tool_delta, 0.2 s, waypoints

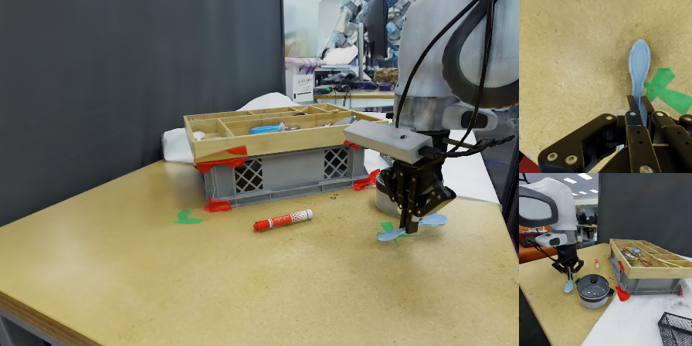R 241 282 482, -1 100 0, -38 -1 93, 9. Camera 312, -1 35 94, 100 4 0

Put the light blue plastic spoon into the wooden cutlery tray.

R498497401501500503491
